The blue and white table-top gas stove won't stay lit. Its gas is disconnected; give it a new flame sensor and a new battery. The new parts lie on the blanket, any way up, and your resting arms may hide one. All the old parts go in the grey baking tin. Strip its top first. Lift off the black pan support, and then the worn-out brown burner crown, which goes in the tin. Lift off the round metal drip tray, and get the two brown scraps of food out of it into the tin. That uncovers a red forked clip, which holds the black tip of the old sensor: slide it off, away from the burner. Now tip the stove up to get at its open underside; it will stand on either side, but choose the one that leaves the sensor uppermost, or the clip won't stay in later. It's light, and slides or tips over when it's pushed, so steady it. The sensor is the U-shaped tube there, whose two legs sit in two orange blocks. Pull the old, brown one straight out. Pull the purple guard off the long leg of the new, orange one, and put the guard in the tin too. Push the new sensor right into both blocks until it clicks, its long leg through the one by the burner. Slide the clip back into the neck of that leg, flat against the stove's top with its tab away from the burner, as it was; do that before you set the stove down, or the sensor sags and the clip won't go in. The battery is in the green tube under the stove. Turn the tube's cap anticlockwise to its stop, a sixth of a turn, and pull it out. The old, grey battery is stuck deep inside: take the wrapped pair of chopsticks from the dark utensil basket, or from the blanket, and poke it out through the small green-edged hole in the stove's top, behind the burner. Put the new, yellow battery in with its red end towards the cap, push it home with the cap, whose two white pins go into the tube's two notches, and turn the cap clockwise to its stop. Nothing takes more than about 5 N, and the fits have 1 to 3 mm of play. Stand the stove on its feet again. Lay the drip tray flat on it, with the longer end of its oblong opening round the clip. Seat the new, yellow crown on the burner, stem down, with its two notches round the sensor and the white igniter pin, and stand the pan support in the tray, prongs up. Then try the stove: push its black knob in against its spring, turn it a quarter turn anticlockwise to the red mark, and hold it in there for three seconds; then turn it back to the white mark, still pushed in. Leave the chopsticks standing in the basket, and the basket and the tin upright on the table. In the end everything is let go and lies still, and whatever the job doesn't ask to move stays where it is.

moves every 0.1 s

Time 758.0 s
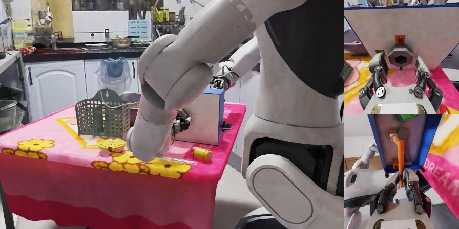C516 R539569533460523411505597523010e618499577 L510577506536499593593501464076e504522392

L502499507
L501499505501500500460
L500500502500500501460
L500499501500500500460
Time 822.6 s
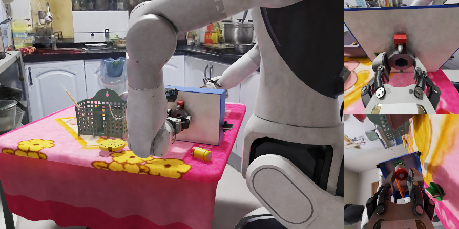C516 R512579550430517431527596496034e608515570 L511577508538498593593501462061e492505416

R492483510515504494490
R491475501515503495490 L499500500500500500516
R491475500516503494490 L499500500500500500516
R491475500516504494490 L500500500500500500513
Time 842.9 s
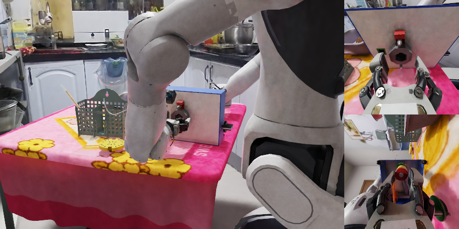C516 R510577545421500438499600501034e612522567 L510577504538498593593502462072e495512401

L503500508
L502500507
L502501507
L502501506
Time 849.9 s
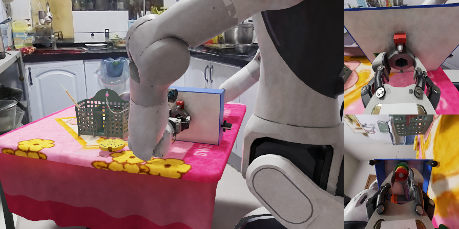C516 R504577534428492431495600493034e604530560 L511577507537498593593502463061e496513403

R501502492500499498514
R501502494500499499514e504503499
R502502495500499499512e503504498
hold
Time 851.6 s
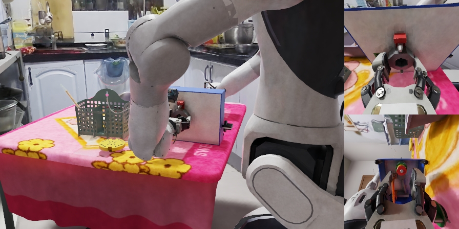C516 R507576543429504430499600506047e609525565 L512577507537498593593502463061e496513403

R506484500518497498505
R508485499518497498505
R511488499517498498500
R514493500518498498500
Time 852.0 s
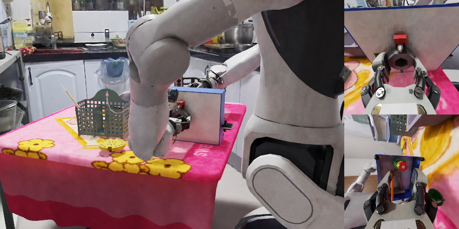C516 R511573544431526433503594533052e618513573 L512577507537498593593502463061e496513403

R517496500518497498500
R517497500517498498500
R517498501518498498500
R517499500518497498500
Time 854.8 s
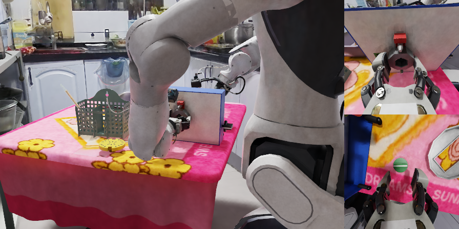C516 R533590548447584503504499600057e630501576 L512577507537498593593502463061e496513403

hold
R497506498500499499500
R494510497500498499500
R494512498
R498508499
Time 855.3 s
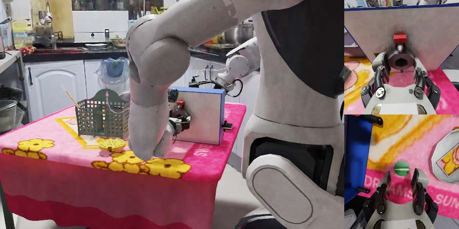C516 R531593547447585502502499600057e627503576 L512577507537498593593502463061e496513403

R499507500
R497507500
R497507500
R497507500
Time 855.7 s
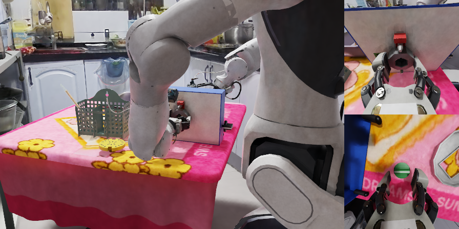C516 R530595547447585502502499600057e625504576 L512577507537498593593502463061e496513403

R497507500
R498507500
R499504500499500500460
R500502500499500500460
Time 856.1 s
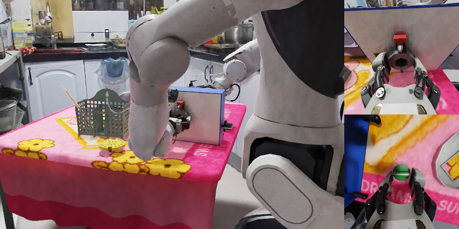C516 R529597547447585502502499600044e624505576 L512577507537498593593502463061e496513403

R500501500500500500460
R500501501500500500460
R501501501500500500460
R501501501500500500460
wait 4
R500493501
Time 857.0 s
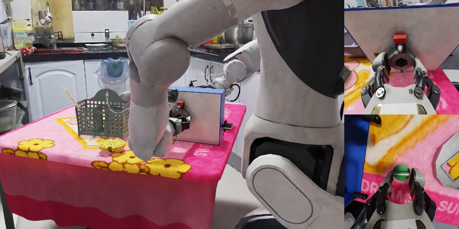C516 R529597547447585501502500600043e625504576 L512577507537498593593502463061e496513403

R500485500
R497474500498500501490
R495468499495501502490
R491476500488502503490
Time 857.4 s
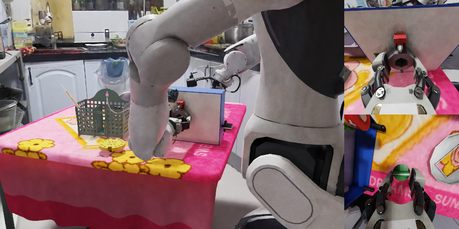C516 R529588546447584496503507600043e628502577 L512577507537498593593502463061e496513403

R489487499483502504490
R489494505482504504490
R490495503482504504490
R490495503482504504490
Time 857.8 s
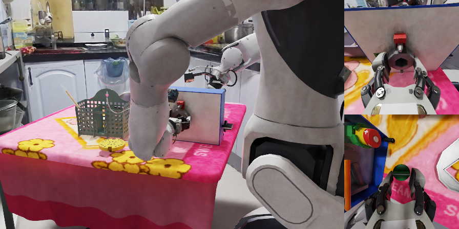C516 R525585545441577475505534594043e631502576 L512577507537498593593502463061e496513403

R491496503482504504490
R491496504482504504490
R490496503481503504490
R489496502481503504490
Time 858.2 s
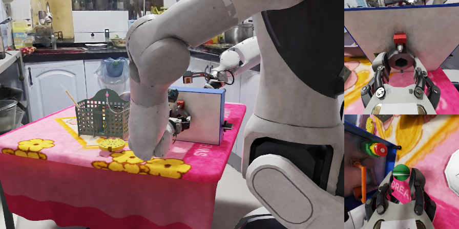C516 R521582546436563457506560580043e630504576 L512577507537498593593502463061e496513403

R490497502482503503490
R491497501482503503490
R490496501482503504490
R490497501481503503490
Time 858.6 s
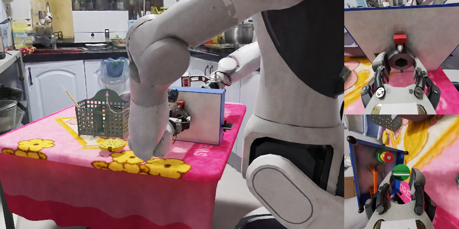C516 R518580546431546445506580559043e626508575 L512577507537498593593502463061e496513403

R490497501481503503490
R490497501482503504490
R491498500482503503490e482512495
R491498500481503503490e481514494
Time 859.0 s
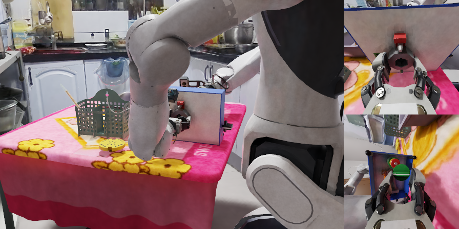C516 R514578546426524438503594534043e620513573 L512577507537498593593502463061e496513403

R491499500482502503490
R491499500482503503490
R490497500482503504490
R492499495488502502490
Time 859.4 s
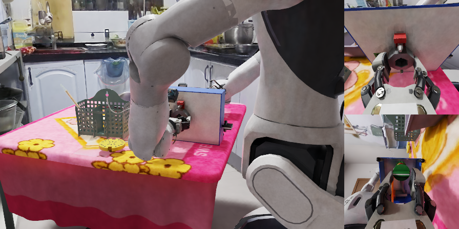C516 R511577546423504436499600508043e614521569 L512577507537498593593502463061e496513403

R493501491495501501490
R494498491497500501490
R494498492497500501490
R495498493e501508495
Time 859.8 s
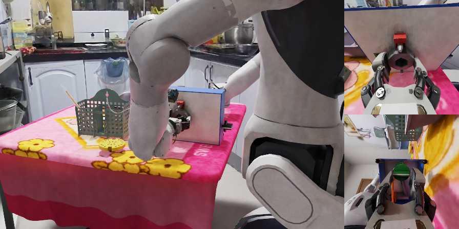C516 R509577543423501437498600504043e612523567 L512577507537498593593502463061e496513403

R496498493498500501490e502508495
R495496494496501501490
R496497493497501501490
R497498495
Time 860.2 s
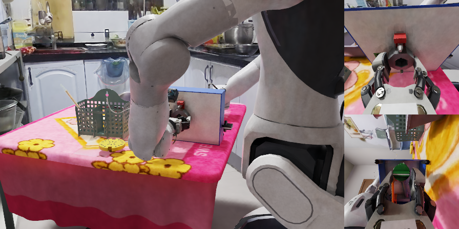C516 R508577541422499438498600501043e613525566 L512577507537498593593502463061e496513403

R498498497
R498498498
R498498499
R498498499
R499498498
R499498498
R499499499
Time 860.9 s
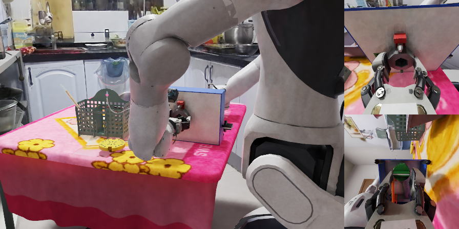C516 R507577540422498438497600501043e613525566 L512577507537498593593502463061e496513403

hold
hold
R498498499
R498498499
R499498499
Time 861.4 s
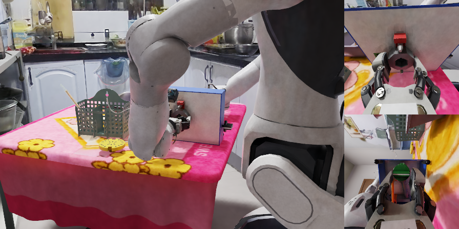C516 R507577540422498438497600501043e613525566 L512577507537498593593502463061e496513403

R499498499
R499498497
R499498495
R497499490
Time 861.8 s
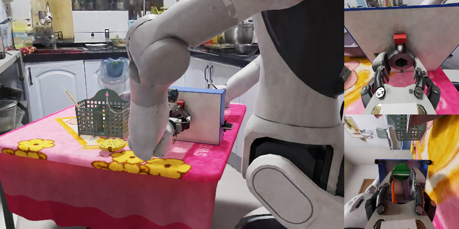C516 R507576539422498438497600501043e613525566 L512577507537498593593502463061e496513403

R496500486
R495499484
R496499485
R497499488
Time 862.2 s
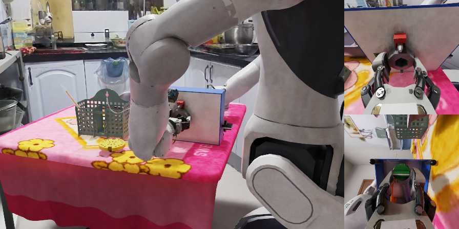C516 R505576534422498438497600501043e613526565 L512577507537498593593502463061e496513403

R497499490e502505497
R497499491e503506496
R497498495
R497498494
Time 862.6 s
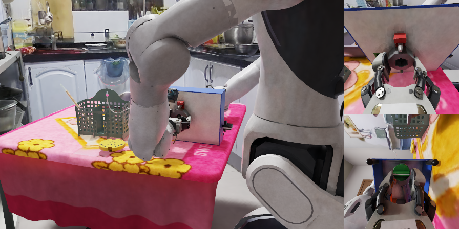C516 R505577532421499438497600501043e613527564 L512577507537498593593502463061e496513403

R497499493
R496499492
R496499492
R497499495
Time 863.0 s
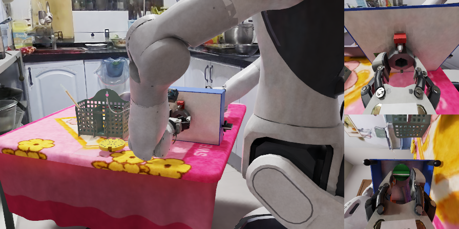C516 R504577530422498438497600501043e613527564 L512577507537498593593502463061e496513403

R499499497
R499499497
R499499497
R499499497
R499499497
R499499497
R499499497
R499499497
R499499497
R499499497
R499499497
R499499497
R499499497497500493490
R499499497495500485490
R500499498494499482490
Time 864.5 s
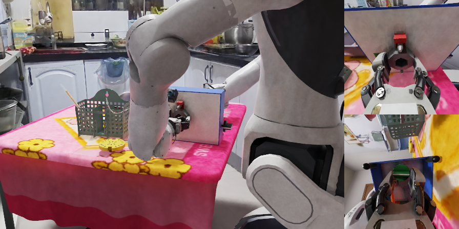C516 R503577530422507438512599496043e614525566 L511577507537498593593502463061e496513403

R500499498494499482490
R500499498494499483490
R500499498494499483490
R500499498493499482490
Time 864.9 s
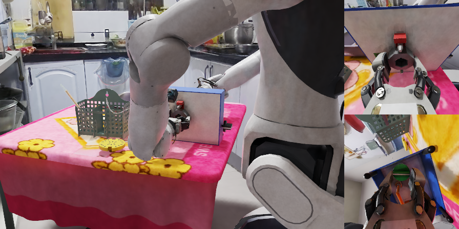C516 R503577530426521436538592486043e615521569 L511577507537498593593502463061e496513403

R500499499493499482490
R500499499494500482490
R500499499494500482490
R500499499494499483490
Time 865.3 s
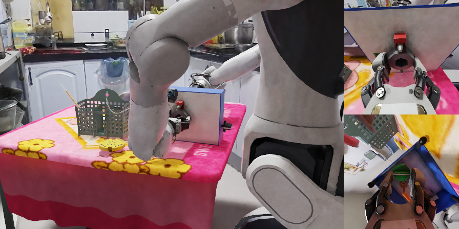C516 R503577530434534433561576478043e613517570 L511577507537498593593502463061e496513403

R500499499494499483490
R500499499494499482490
R499499499494499482490
R499499499494500483490
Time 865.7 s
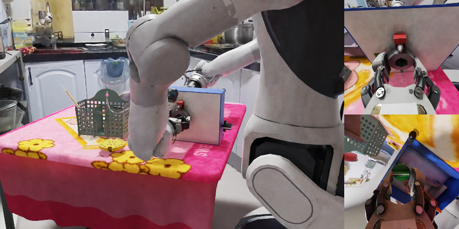C516 R503577530445544429579555472043e609515571 L511577507537498593593502463061e496513403

R499499499494500483490
R499500499497500490490e488493500
Re494495501
hold
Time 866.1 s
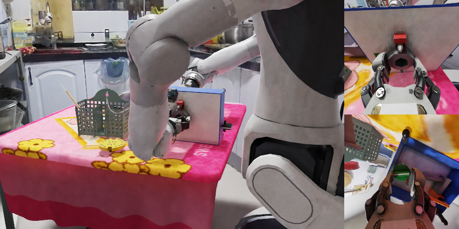C516 R503577530450547427585544470043e605513571 L511577507537498593593502463061e496513403

hold
hold
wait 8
R499500499500500500516
R499500499500500500516
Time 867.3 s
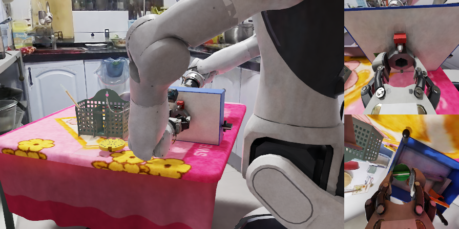C516 R503578530450547427585544470049e605513571 L512577508537498593593502463061e496513403

R499499499500500500513
L497500499
L497500499
L497500499
L497500499
L497500499
L497500499
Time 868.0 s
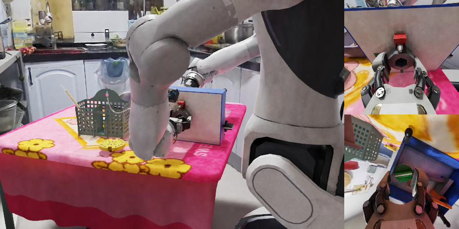C516 R503577530450547427585544470057e605513571 L512577508538498593593502462061e496513403

R505501515 L498500499
R510501529
R509502531
R510502530504498500500
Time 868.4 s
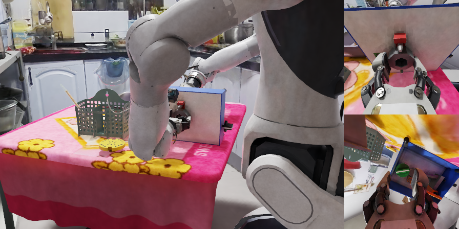C516 R506577539451548427585544471057e606511572 L512577507537498593593502463061e495513403

R512503531508496499500
R507502523506499499500
R507502518508496499496 L502495507492500503490
R512506521514492499500 L505490514484500506490
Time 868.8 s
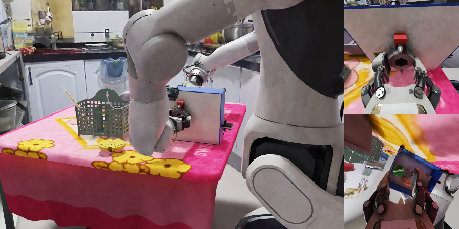C516 R511579548457558431587545483055e606508573 L512577509536507593593501464061e494509401

R512504527516492499493 L508483518483501507490
R513503526516492499495 L510481518484502506490
R513504526516492499494e499480505 L510482519484502506490
R513504525516492499500e499480505 L510483520483502506490
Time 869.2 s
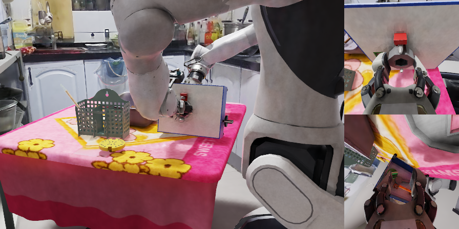C516 R516581559465574442589545504048e606501575 L514573516534535587593499464061e489497401

R514505526517491498494 L511485520483502506490
R513504526517492498495 L511486521484502507490e495484518
R513504525516492498493 L512489522484502507490e497487524
R514504525516491498495 L512490523483501506490
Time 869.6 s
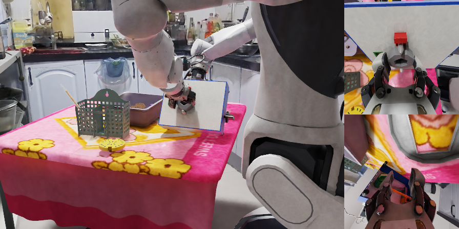C516 R522584570474587458589539526041e607495576 L516570523530559575593498464061e487490409

R514504525516491499494 L512492523483502506490
R513504525516492499500 L511494522483502507490
R513504525516492498494 L510494518483500507490
R513504524516491498495 L509494514483498506490
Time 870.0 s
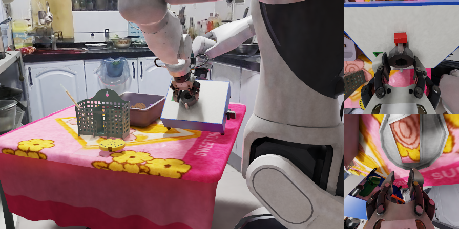C516 R528586581481596478585528545034e609492577 L520568530523579556594496466061e488484424

R514504525516491498493 L504495505485494505490e507494525
R514505524516492499495 L500495497488490504490e505496514
R513505524516492499494 L498496491489488503490
R514505524516491498500 L498497487490487502490
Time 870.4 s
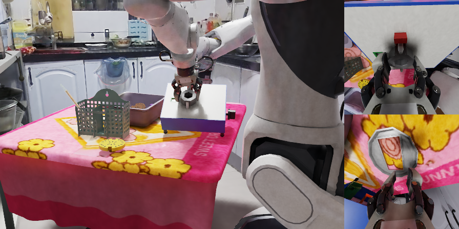C516 R533588591484599500579513561027e612489578 L518569526511590542599496484061e490482431

R514504524516491498494 L496498487490487501490
R515505524516492498495 L494499486490487501490
R509503513509496499500 L491500487490486501490
R503501502e498495500 L489501486490486500490
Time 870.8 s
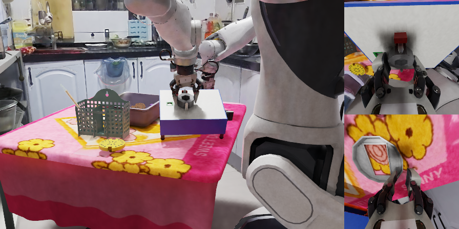C516 R538589598485598515573500568022e614487578 L515570519503596528600495506061e490481432

Re497495500 L489503490490487499490e503505506
L489505493490489499490e504507508
L493504497493492499490
L495505498493495498490
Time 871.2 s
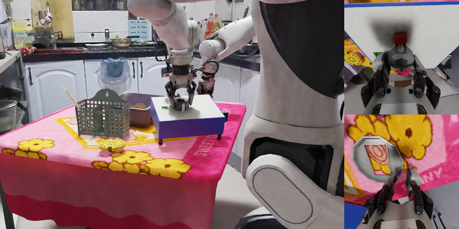C516 R538589599485598516573500568022e613486578 L511572516502599515598495521061e491482435

L495506498493496498490
L496506499494496499490
L497506498494497499490
L497506498494498499490
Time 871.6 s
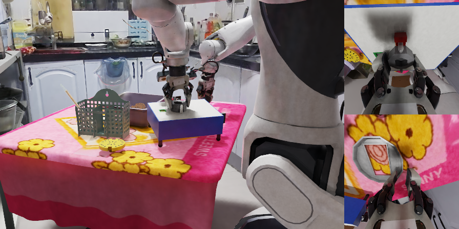C516 R537589599485598516573500568022e613486578 L509574515503600507596495527061e493483439

L499506499497499499490
L501506501
L502504500
L502502500
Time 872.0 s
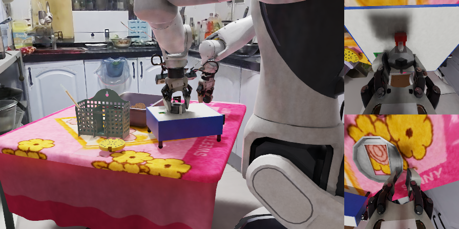C516 R537589599485598516573500568022e613486578 L508576515504600506596495529061e494484440

L502501500
L502501500
L502501500
L502501500
L502500500
L502500500
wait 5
R500509502 L501500500500500500516
R500518505501501499500 L501500500500500500516
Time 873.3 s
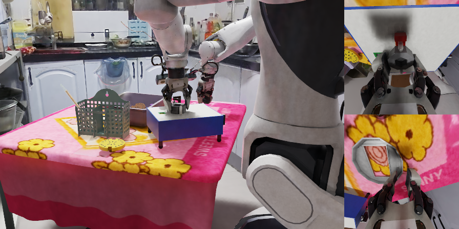C516 R537591599485598516573500568022e612487578 L509576515504600506596495528068e494484440

R500523504 L501500500500500500513
R498522503
R499513501499500500478 L497485499
R500505500499500500478 L496470499
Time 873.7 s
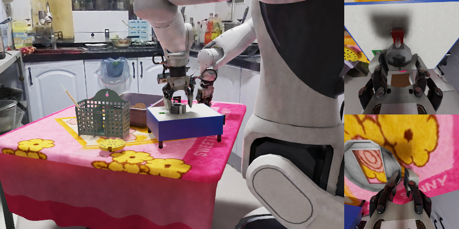C516 R537598601486598516573499568007e609491577 L509573514504600505596495528075e494483439

R500500499500500500489 L494468502
R500500499 L482480496501500501505
L470489489501499500505
L471494490
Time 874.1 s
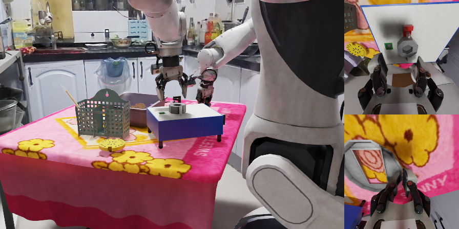C516 R537598601486598516573499568003e609491577 L503566512505600506596494528079e491478435

L472499490501499500507
L468503488502499500507
L461506486502497500505
L473505490
